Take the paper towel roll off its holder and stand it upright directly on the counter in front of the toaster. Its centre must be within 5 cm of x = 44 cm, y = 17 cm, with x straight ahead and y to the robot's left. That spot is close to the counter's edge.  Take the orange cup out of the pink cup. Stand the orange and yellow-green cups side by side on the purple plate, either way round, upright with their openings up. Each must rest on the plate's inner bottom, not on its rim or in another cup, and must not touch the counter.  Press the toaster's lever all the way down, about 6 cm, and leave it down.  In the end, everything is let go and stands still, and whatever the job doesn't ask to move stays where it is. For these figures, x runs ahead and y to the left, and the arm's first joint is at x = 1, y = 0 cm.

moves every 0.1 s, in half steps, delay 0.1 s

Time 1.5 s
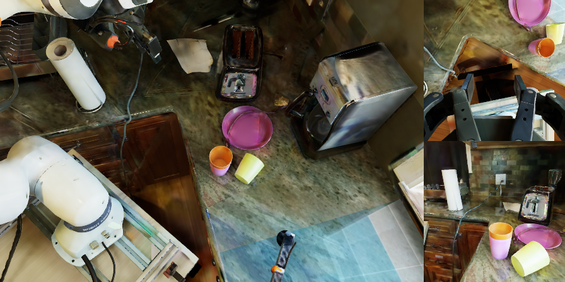C563 R460660395524597501568484429057e392591285

R425504513498492508500
R421502515498492508500
R419504516497492510500
R407504522497490512500
R425502517496492509500
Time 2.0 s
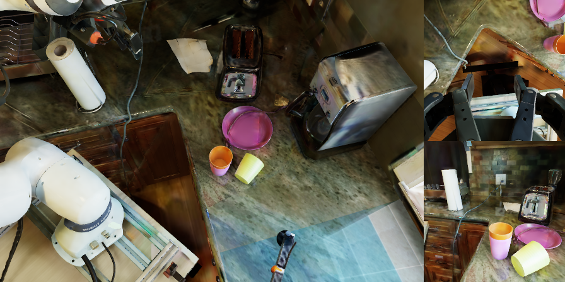C563 R446662400519598502575487435057e393591284

R424502519496492509500
R420502523495490511500
R410502530496490513500
R426500524495492511500
R423498525495492511500
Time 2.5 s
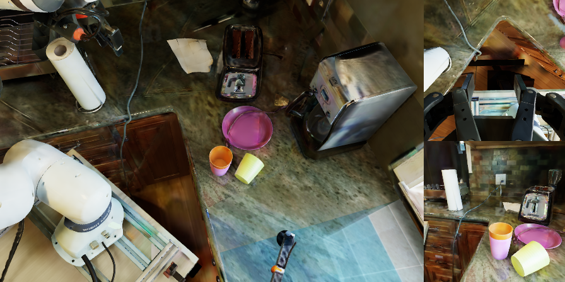C563 R432663404515599503580490441057e394590284

R418500527495492511500
R407500531494490513500
R426500524495492511500
R423500525495492511500
R420502528495490511500
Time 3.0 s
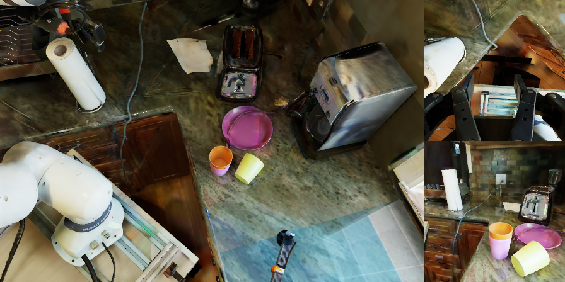C563 R418665409510599503585493447057e397589287

R408504533495490511500
R427502527496492509500
R426512529496492509500
R428520529496492509500
R427524531497492510500
